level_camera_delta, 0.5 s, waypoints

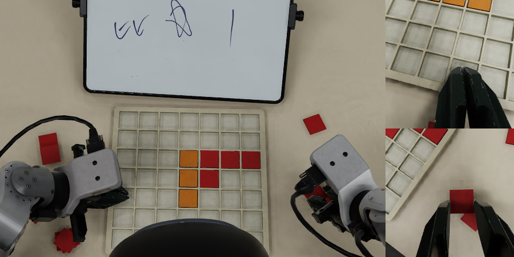R 184 822 253, -33 84 43, 81 2 59, 24. L -83 850 260, 69 70 17, 23 1 -97, 2. Camera 864, 2 92 39, 100 -2 0

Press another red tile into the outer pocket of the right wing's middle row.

R433505519485434494489 L500503497498500500500
